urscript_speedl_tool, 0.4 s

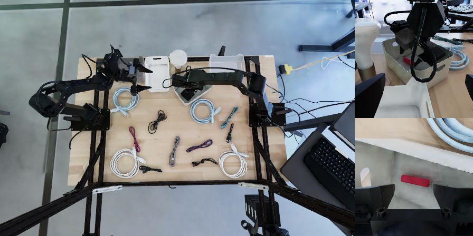R 112 892 350, 17 93 33, -66 36 -66, 64. L -135 762 336, 97 23 -4, -5 1 -100, 79. Camera 924, 0 98 18, 100 0 0

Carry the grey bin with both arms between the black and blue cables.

speedl(in_tool([-0.002, -0.006, -0.049, 0.00, 0.00, 0.00]), a=5) # right
rq_move(47) # right
speedl(in_tool([-0.002, 0.004, 0.015, -0.06, -0.09, 0.06]), a=5) # left
rq_move(30) # left
